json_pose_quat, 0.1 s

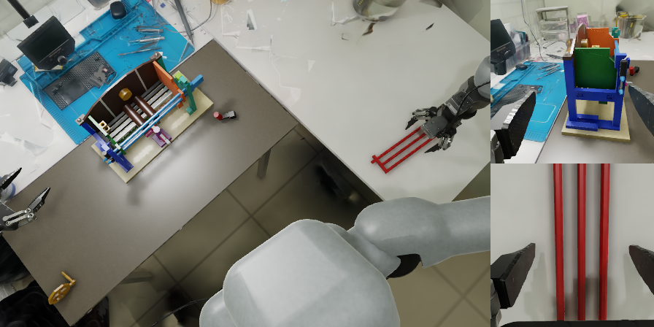R 128 -570 27, 0 26 -97, 100 3 0, 84. L 526 330 213, 40 -90 -17, -91 -41 0, 80. Camera 98 34 1074, 22 -14 -96, -55 -84 0
{"right": {"position": [0.128, -0.570, 0.027], "rotation": [0.092, -0.689, -0.713, -0.092], "gripper": 0.084}, "left": {"position": [0.526, 0.330, 0.213], "rotation": [0.351, 0.644, -0.415, 0.539], "gripper": 0.080}}

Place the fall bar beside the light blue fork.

{"right": {"position": [0.127, -0.566, 0.016], "rotation": [0.093, -0.690, -0.712, -0.092]}, "left": {"position": [0.526, 0.329, 0.213], "rotation": [0.350, 0.644, -0.415, 0.539]}}
